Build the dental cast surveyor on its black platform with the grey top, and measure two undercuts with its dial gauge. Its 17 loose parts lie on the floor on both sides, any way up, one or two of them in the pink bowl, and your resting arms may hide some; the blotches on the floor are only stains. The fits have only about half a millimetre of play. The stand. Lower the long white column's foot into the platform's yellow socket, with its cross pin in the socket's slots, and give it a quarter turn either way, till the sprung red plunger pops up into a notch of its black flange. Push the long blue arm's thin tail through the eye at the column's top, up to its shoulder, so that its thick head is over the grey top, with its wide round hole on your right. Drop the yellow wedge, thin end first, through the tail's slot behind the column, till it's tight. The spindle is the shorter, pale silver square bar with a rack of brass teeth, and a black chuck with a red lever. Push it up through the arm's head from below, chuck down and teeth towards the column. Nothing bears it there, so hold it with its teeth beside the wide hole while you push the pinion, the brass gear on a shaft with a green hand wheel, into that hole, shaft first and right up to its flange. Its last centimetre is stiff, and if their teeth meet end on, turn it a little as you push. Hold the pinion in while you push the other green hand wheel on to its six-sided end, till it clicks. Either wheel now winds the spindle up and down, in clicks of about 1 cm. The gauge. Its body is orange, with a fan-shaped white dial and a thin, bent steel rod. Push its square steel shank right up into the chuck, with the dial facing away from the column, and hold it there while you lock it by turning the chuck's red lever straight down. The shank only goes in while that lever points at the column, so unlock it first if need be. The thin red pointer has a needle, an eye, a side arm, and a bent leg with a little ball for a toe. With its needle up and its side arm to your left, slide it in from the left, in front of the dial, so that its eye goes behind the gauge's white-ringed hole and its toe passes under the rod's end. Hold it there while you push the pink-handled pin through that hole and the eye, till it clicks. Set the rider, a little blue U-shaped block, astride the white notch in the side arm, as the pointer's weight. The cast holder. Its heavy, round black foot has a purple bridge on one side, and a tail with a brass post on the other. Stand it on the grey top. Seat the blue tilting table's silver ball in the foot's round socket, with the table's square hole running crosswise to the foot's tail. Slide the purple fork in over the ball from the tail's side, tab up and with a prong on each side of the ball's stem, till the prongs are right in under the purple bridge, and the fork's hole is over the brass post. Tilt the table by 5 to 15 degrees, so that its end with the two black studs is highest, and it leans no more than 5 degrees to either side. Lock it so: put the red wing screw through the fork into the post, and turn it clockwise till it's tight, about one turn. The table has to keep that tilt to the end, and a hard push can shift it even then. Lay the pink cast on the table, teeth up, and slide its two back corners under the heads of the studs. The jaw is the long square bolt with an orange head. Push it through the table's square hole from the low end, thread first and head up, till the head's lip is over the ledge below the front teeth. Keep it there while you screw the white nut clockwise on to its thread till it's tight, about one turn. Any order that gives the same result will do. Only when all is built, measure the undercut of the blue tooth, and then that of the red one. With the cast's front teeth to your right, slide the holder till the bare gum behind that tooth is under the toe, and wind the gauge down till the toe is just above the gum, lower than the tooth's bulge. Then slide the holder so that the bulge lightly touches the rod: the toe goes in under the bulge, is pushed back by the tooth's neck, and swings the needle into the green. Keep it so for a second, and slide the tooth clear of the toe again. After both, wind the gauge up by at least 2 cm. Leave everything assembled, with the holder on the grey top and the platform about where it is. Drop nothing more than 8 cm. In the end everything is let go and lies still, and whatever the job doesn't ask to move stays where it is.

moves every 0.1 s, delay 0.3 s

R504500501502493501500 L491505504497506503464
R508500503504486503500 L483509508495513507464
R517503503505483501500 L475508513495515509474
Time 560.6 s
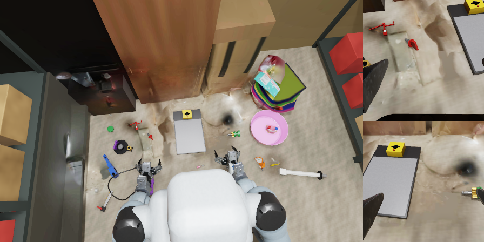C570 R553812323478558579596501526102e597736184 L452812308504561580600500495101e435735166

R517504502504483501500 L476509512495515509492
R516505502504484502500 L476510513495515509500
R516503504505484502500 L476511512494515509500
R517504504505484501500 L475510512494515509500
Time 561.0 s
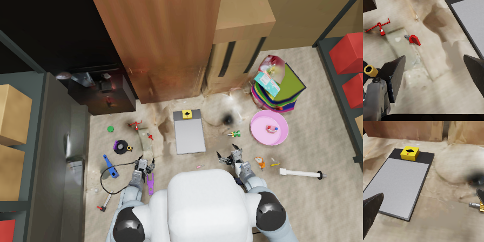C570 R555811323460551576589503545102e608733189 L446815310512567573597507477066e423736172

R517504505505484501500 L475510512494515509500
R516504505504484502500 L475511512494515509500
R516504506504484502500 L477511512495515508500
R516503506505484502500 L477511512494515508500
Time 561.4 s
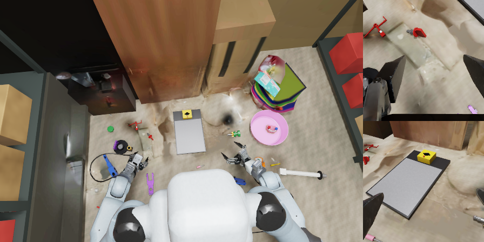C570 R559811324440544567575502566102e619732198 L437820314519575563588516455066e405734184

R515504504505483502500 L476511511494515509500
R510504504503491501500 L476510512495515509500
R506504504 L477512511494515508500
R499502499 L477512512494515508500
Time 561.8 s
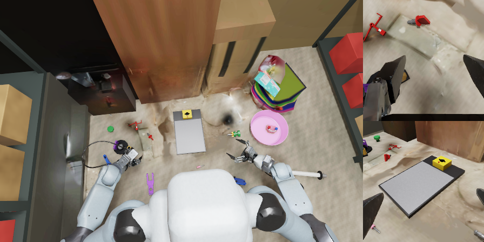C570 R564811325423537552556500583102e626733210 L428824318523583551573520435066e392730198

L476510513494515509500
L476510512494515509500
L477510513495515508500
L477511513494514508500
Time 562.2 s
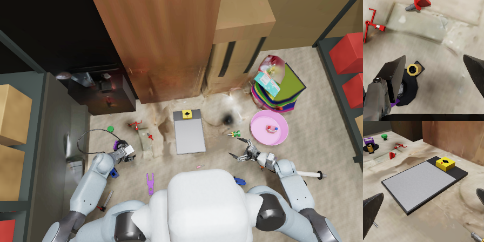C570 R567812326421536549552499585102e628734215 L419829322523589538553521418066e384728213

L477511512494514508500
L478510514495515508500
L477510512494515508500
L478510513494514508500
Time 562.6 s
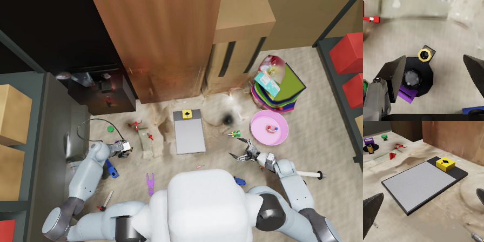C570 R567812326421536549552499585102e628735215 L409833325519595525531519407066e382729226

L478510513494514508500
L487506508497508504500
L488505508498507504500
L486507506496510505500
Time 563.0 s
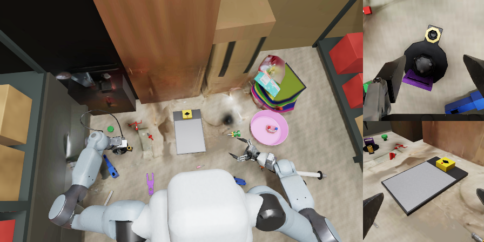C570 R567812326421536549552499585102e628735215 L400838329511599513507512401066e384732237

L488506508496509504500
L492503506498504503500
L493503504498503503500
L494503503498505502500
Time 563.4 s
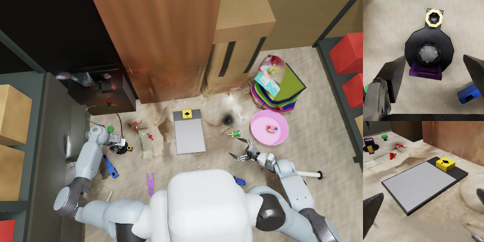C570 R566812326421536549552499585102e628735215 L394840332506600507493507401066e386734245

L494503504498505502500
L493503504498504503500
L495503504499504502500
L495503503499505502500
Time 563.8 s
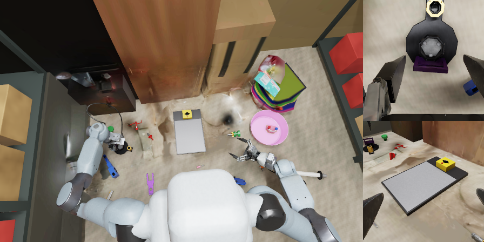C570 R566812326421536549552499585102e628735215 L391842333503600504486504401066e387735249

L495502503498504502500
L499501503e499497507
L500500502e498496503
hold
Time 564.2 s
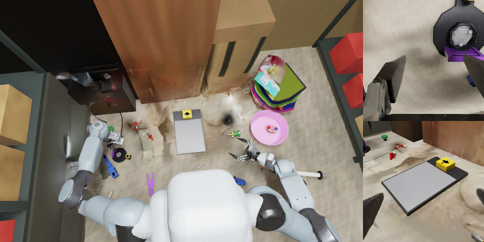C570 R566812326421536549552499585102e628735215 L389843334499600501480501402066e388735252

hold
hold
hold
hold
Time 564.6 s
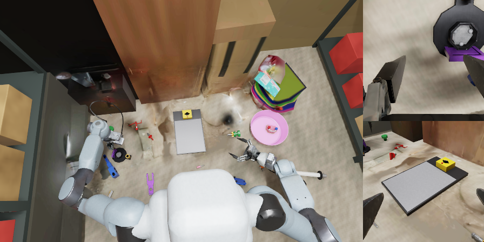C570 R566812326421536549552499585102e628735215 L389843335499600500479500402066e388735253

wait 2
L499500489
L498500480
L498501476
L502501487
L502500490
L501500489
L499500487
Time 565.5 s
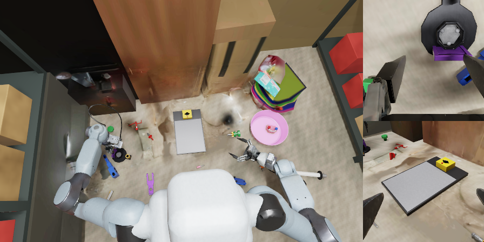C570 R566812326421536549552499585102e628735215 L387843329499600500479500402066e385732249

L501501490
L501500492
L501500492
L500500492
